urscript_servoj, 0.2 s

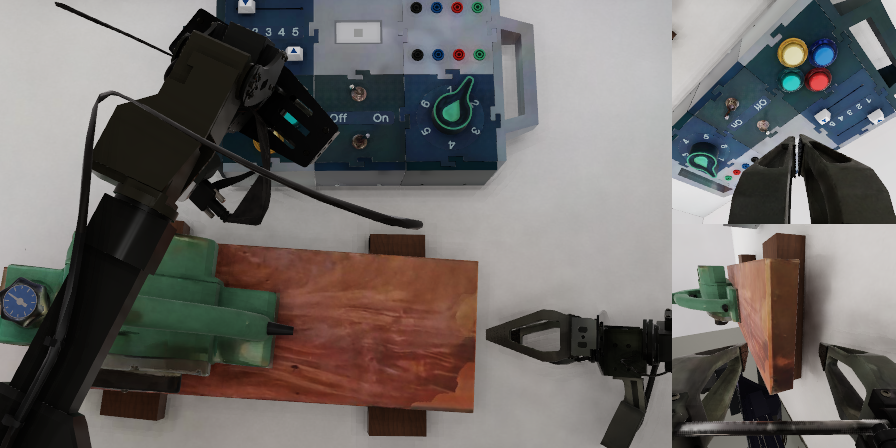R joints -20 33 36 69 73 109, 320 -197 67, 8 92 -40, -3 -39 -92, 69. L joints -25 39 -40 1 74 -163, 539 36 214, 24 -11 -96, 69 72 9, 0. Camera 295 -14 907, 17 -1 -98, -1 -100 0
servoj([-0.3474, 0.5765, 0.6257, 1.2070, 1.2686, 1.8996]) # right
rq_move(5) # right
servoj([-0.4295, 0.6845, -0.6911, 0.0110, 1.2926, -2.8477]) # left
rq_move(255) # left

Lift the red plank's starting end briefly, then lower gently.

servoj([-0.2481, 0.5974, 0.6345, 1.2935, 1.2333, 1.8771]) # right
rq_move(1) # right
